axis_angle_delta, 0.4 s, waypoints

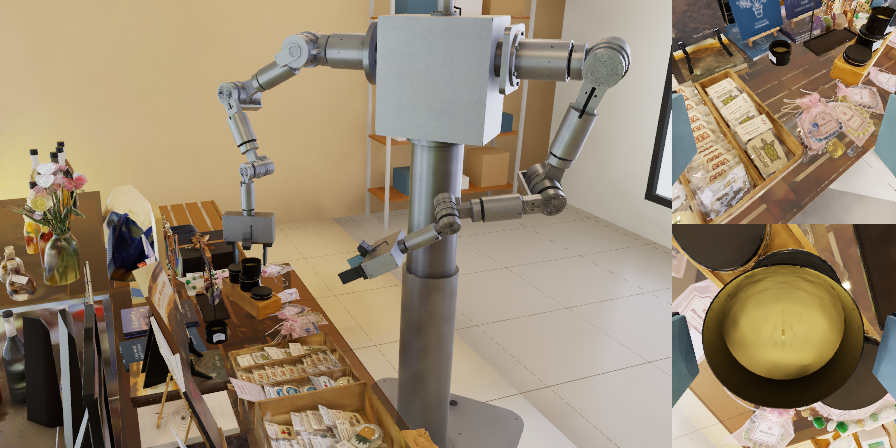R 94 -552 142, 0 0 -100, 37 -93 0, 81. L 256 -133 258, 17 -84 -51, -98 -20 0, 82. Base. Camera 1574 505 916, -84 -43 -34, -46 89 0

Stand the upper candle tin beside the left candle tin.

right position: 0.0 0.1 -0.5; gripper: 5.4
left position: 0.0 0.0 0.0; rotation: 0.49 -0.45 -0.75 0.1; gripper: 8.2
base: 0.0 0.0 0.0
